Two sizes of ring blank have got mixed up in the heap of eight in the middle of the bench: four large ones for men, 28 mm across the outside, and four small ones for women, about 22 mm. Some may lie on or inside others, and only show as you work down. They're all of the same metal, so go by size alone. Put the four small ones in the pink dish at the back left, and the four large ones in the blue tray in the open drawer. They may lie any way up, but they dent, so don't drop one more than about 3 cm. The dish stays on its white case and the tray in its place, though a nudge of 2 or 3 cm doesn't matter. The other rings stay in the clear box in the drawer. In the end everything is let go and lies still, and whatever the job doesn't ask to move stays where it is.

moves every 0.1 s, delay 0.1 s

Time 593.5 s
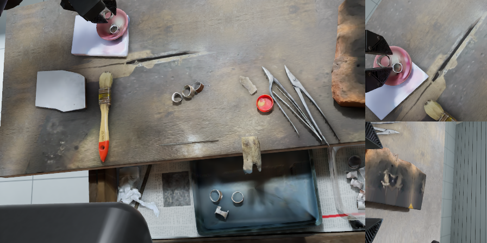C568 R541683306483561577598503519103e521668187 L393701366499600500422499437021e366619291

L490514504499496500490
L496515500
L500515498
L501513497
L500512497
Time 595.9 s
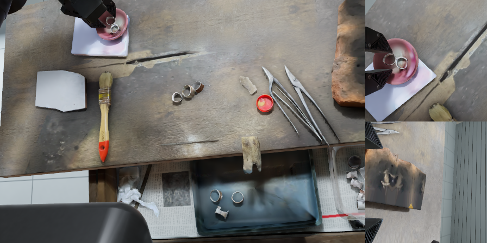C568 R541683306483561577598503519103e521668187 L390708368499600500425499434028e371621293

hold
hold
hold
L501494499500499500508
L501487498500497500508
L510486487500492500507
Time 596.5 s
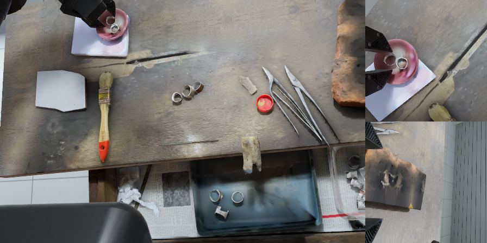C568 R541683306483561577598503519103e521668187 L390706368499600500426499433031e368621292

L510492486500493500500
L516493477499492499500
L526494463499481500500
L540497449500477499500
L545503440499476499500
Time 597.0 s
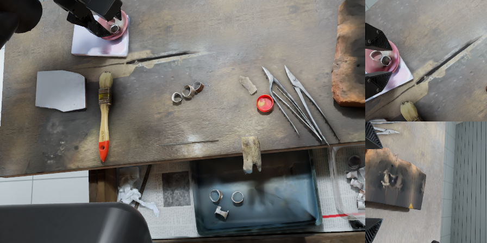C568 R541683306483561577598503519103e521668187 L399701357499600500446499416035e356624285

L547506438499475499500
L549509437499474499500
L550511437499474499500
L546512444498478499500
L540512452498483499500
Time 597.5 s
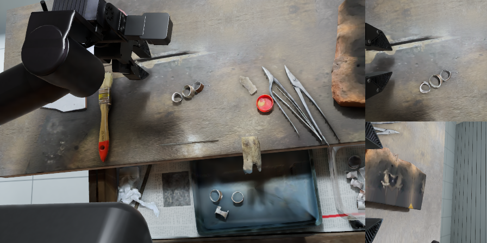C568 R541683306483561577598503519103e521668187 L419704330499600500492500400035e357634281

L528511467499489499500
L520510477499492500500
L511512487500495500500
L507520487498497500500e511523489
L503519491
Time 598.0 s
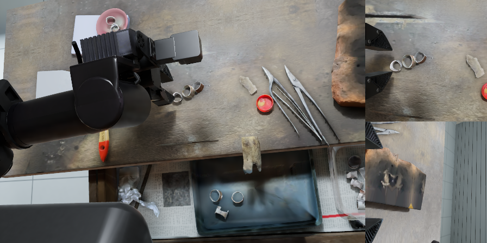C568 R541683306483561577598503519103e521668187 L429709318500600501510501401036e368643280

L502514498
L501513498
L501513498
L501511498e500499501
L501508498e500497503
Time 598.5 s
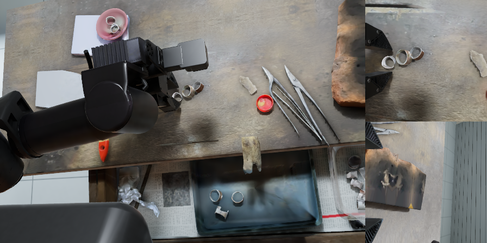C568 R541683306483561577598503519103e521668187 L430716317500600499511499401036e369648277

L500500502
L500499502
L500499502
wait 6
L500500500500500500475
L500500500500500500475
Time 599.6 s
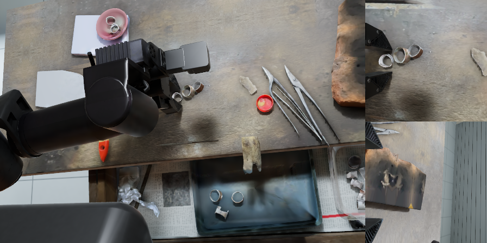C568 R541683306483561577598503519103e521668187 L430717317500600499511499401033e369648278

L500500500500500500481
L500500500500500500489
L500500500500500500489
L500500500500500500489
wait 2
L500485500
L500471500
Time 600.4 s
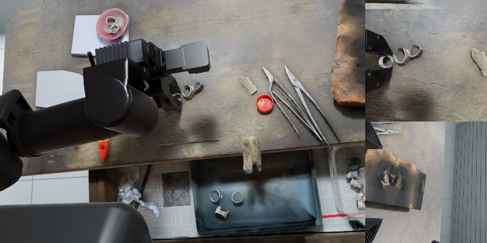C568 R541683306483561577598503519103e521668187 L430716316500600498511498401022e369647278

L500478503
L500495501
hold
hold
L491496511500506500490
L482492524500512500490
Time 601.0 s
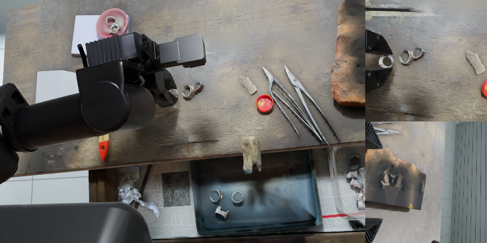C568 R541683306483561577598503519103e521668187 L430709318500600499508499400022e368644280

L469489538500517500490
L462488546500522500490e468475499
L457487552500523500490e470468504
L454481559502523500490
L456484558502522500490
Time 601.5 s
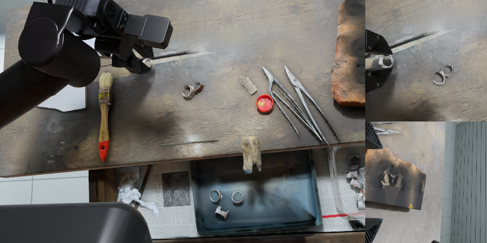C568 R541683306483561577598503519103e521668187 L415705338500600498467498406022e357636280

L458488555501521501490
L467494544501517501490
L476498535501513500490
L486506521500509500490
L491509514500506500490
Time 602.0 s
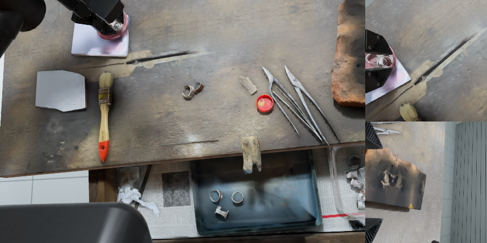C568 R541683306483561577598503519103e521668187 L398702360499600499437499422022e358627285

L497512506500503500490
L499511502
L501510499
L500510498
L500508497
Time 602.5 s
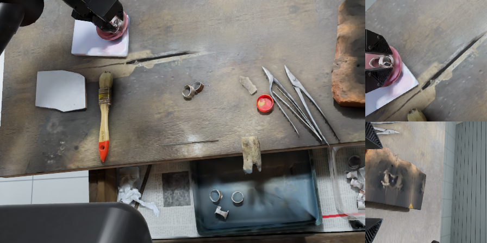C568 R541683306483561577598503519103e521668187 L397706363500600500435500424022e362626287

L501505497
L501504497
L501503497
L500503497
L500503498
L500503499
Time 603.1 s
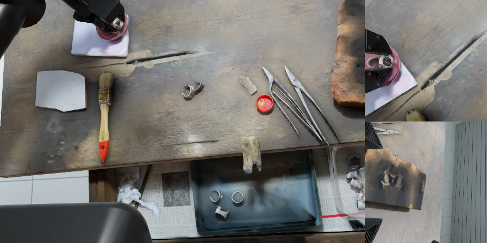C568 R541683306483561577598503519103e521668187 L397707363499600500435499424022e362627287

L500502499
hold
hold
hold
hold
L500500500500500500514
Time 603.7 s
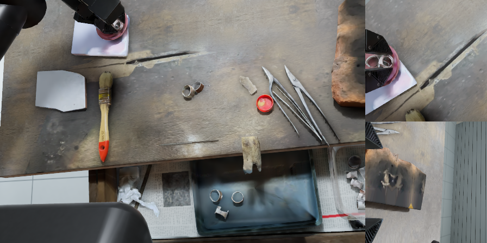C568 R541683306483561577598503519103e521668187 L397708363499600499435499424022e362627287

L500500500500500500507
hold
hold
hold
hold
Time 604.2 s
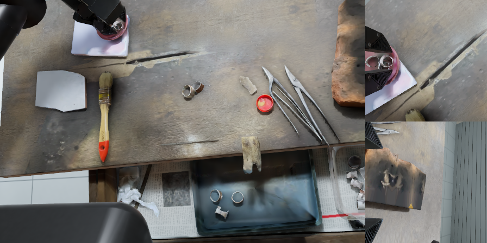C568 R541683306483561577598503519103e521668187 L397708363499600499435499424028e362627287

L505490494500496500512
L511481488500492500512
L525484474500487499509
L536491462500483500500
L545499451500482500500
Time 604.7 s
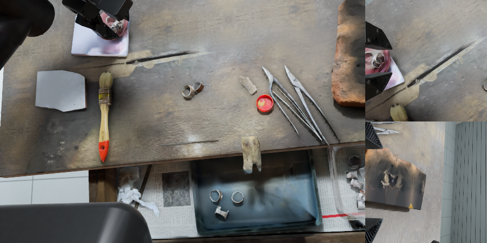C568 R541683306483561577598503519103e521668187 L403702356499600500449499414039e358629284

L548503448500480499500
L549508447499480499500
L551511447499480499500
L545511454499483499500e526507509
L538511461499487499500e525501511
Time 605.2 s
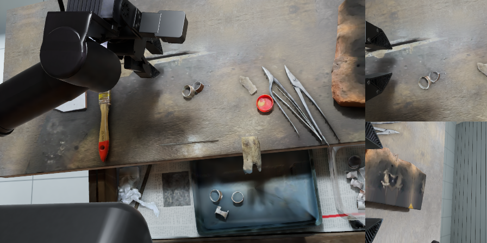C568 R541683306483561577598503519103e521668187 L426705331499600499487499401039e363638282

L525506477501491500500
L521506484501494499500
L511509491500496500500
L506512494499498500500
L501514499
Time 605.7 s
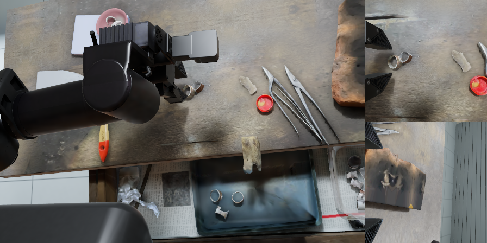C568 R541683306483561577598503519103e521668187 L436709320500600499501499400039e372641284

L500514499e501504498
L500513499e501503498
L500510501
L500509500
L501507499
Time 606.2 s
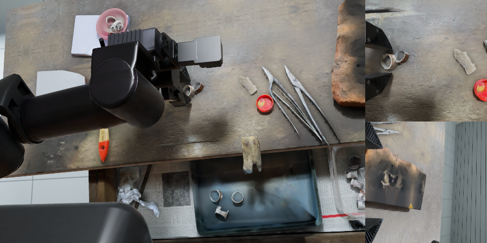C568 R541683306483561577598503519103e521668187 L436716320500600499502499400039e373643283

L500504500
hold
hold
hold
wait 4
L500500501500500500475
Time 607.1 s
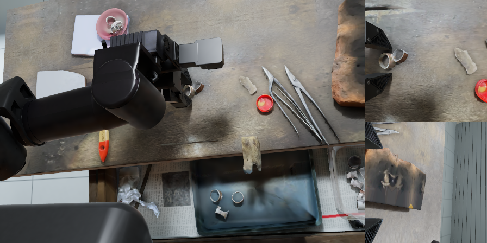C568 R541683306483561577598503519103e521668187 L436717320500600499503499400039e373644282

L500500500500500500475
L500500500500500500482
L501500500500500500490
L501500499500500500490
L500500500500500500490
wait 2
L500487500
L500475500
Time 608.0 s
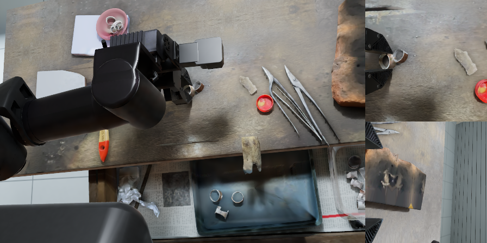C568 R541683306483561577598503519103e521668187 L436717319500600498503498400026e373644282

L500479504
L500491505
L499498502
L500498502
L500498502
L500498502
L500498501
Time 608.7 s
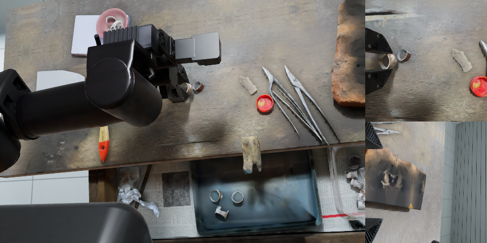C568 R541683306483561577598503519103e521668187 L436711320500600499502499400026e373641284

hold
hold
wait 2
L505498485500506500490
L511496470500511500490
L517495453500517500490
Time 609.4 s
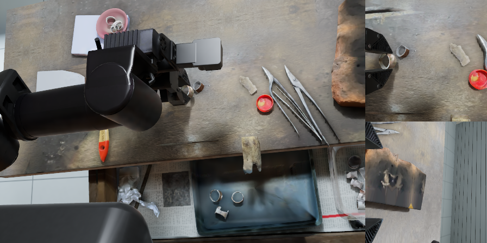C568 R541683306483561577598503519103e521668187 L438710316500600499497499400026e373641284

L521495444500521500490
L523498438500522500490
L524502435500523500490
L523512430498523501490
L523514432498523501490
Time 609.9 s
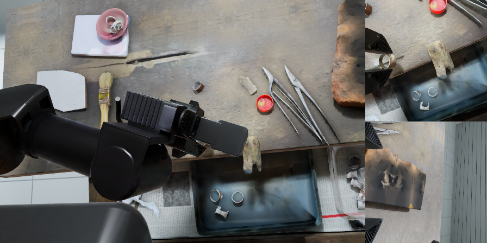C568 R541683306483561577598503519103e521668187 L448709288500600501461501408026e377643284

L523523435498523500490
L522529438498523500490
L517541446498522501490e514526480
L514550457499522500490e505527475
L506549471498518501490
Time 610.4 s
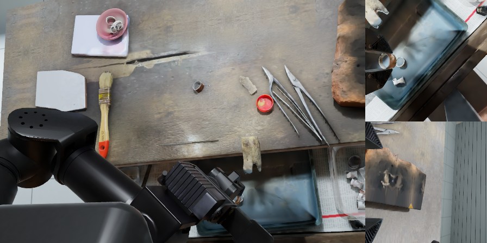C568 R541683306483561577598503519103e521668187 L460724261500600502427501432026e387652278

L500545482498514501490
L498535493499506501490
L497527495
L500519497
L500514496
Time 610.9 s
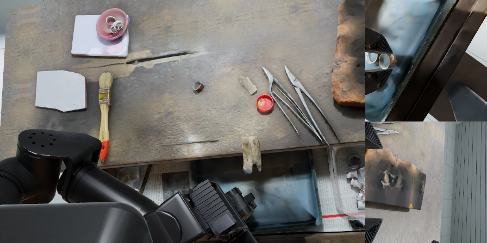C568 R541683306483561577598503519103e521668187 L460742255499600501417500444026e385659271

L500510497
L500508497e496506491
L500505497e496505492
L498504496
L499502497
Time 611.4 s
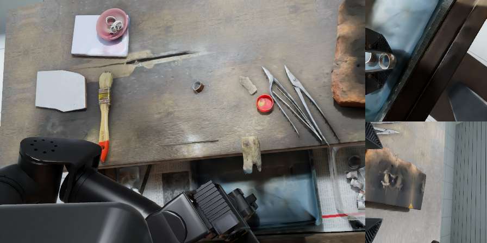C568 R541683306483561577598503519103e521668187 L460745255499600500417499444026e384661268

L500501498
L500501498
L500501498
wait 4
L500500500500500500514
L500500500500500500513
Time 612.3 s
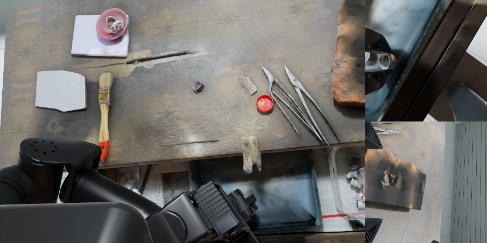C568 R541683306483561577598503519103e521668187 L460746254499600500417499444026e384661268

L500500500500500500510
hold
hold
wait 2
L500498500
L500496500
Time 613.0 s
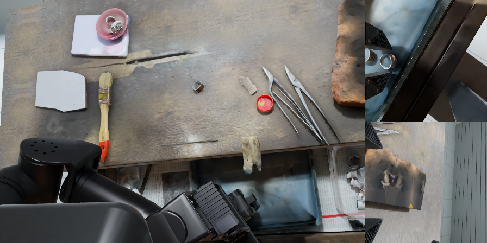C568 R541683306483561577598503519103e521668187 L460746254499600500417499444037e384661268

L500480502
L499466504
L499450515
L497441523501502499500
L495441539502502498500
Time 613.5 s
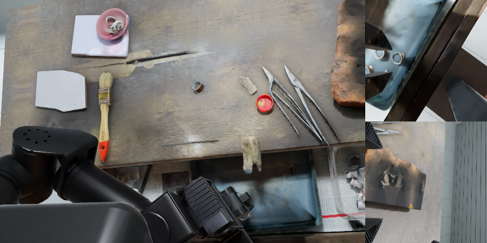C568 R541683306483561577598503519103e521668187 L459730255498600498417497445037e383656274

L492445548
L488454558e476457527
L487462564e473456523
L485469572504500499500
L484477573503500500500
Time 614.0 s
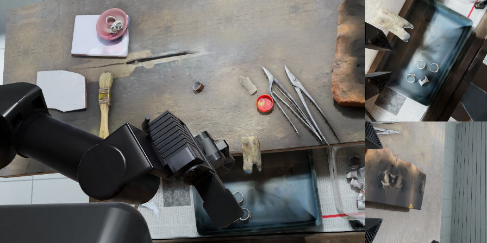C568 R541683306483561577598503519103e521668187 L454708278499600497415498447037e373639285

L482487574
L482492574503499499500
L482499566
L484505558e498486505
L489509543e503491505
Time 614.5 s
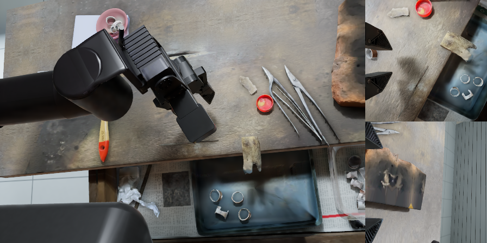C568 R541683306483561577598503519103e521668187 L446705311500600499414499448037e364629287

L491509533
L496511517
L498512509
L500513503
L500515499
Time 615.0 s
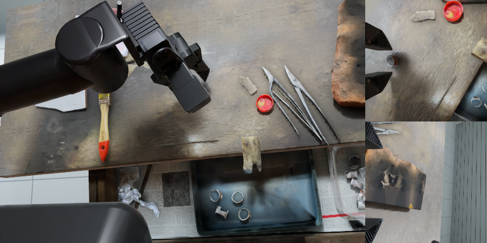C568 R541683306483561577598503519103e521668187 L443710323500600500415500447037e365628288

L501514498
L501513498
L500510499
L500508499
L500504500
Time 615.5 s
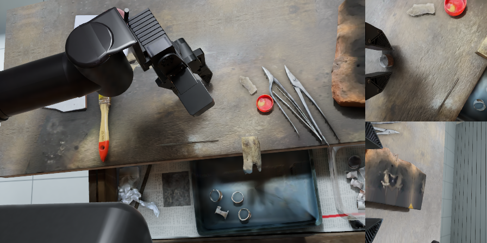C568 R541683306483561577598503519103e521668187 L443716323500600500415500447037e366630288

L501502499
hold
hold
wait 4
L500500500500500500475
L500500500500500500475
